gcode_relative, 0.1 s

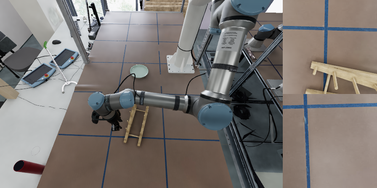R 422 -882 187, -6 -2 -100, -2 -100 3, 88. L 514 778 205, -21 -4 -98, 3 -100 3, 43. Camera 369 1106 1013, 2 -57 -82, -100 -3 0

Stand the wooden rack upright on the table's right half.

T2 G91 G1 X-2.0 Y-6.4 Z-5.1 A-0.3 B1.6 C0.5 S36.4
